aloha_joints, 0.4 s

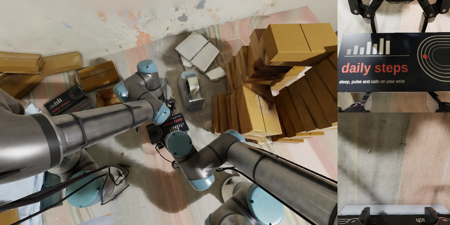R joints 128 -93 146 -156 -93 12, 224 20 36, 22 11 -97, -43 90 0, 87. L joints 51 -78 125 -126 -112 -62, 335 70 32, -38 -18 -91, -43 90 0, 87. Camera 81 2 761, 37 5 -93, 7 -100 -3
[0.883, -1.361, 2.179, -2.197, -1.961, -1.088, 0.99, 2.231, -1.627, 2.540, -2.727, -1.627, 0.218, 1.00]

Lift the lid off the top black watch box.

[0.880, -1.380, 2.172, -2.167, -1.964, -1.088, 1.00, 2.230, -1.659, 2.524, -2.691, -1.628, 0.219, 0.99]
